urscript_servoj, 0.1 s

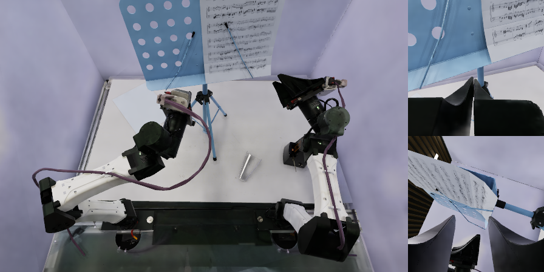R joints -11 58 52 32 -39 99, 319 -231 460, 82 48 32, 34 5 -94, 44. L joints -63 67 66 21 -45 16, 275 47 451, 93 -28 23, -28 -96 -4, 0. Camera -165 2 957, 51 0 -86, 0 -100 0
servoj([-0.1882, 1.0178, 0.8997, 0.5512, -0.6754, 1.7240]) # right
rq_move(131) # right
servoj([-1.1013, 1.1773, 1.1490, 0.3669, -0.7774, 0.2824]) # left
rq_move(255) # left

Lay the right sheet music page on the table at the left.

servoj([-0.1771, 1.0292, 0.8769, 0.5522, -0.6499, 1.7135]) # right
rq_move(134) # right
servoj([-1.1077, 1.2040, 1.1797, 0.3735, -0.7792, 0.2662]) # left
